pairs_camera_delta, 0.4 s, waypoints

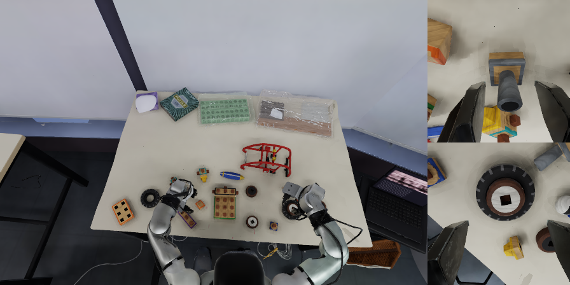R 344 255 906, -1 47 88, 60 -70 38, 71. L -104 219 1005, 10 24 96, -90 -39 19, 43. Camera 1021, 0 -48 -88

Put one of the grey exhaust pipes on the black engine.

R: position x=+0 y=+0 z=+0 rotation rx=+0.1 ry=+0.2 rz=+0.2 grip=+1 | L: position x=+2 y=+3 z=+0 rotation rx=-0.6 ry=+0.7 rz=-0.2 grip=-1
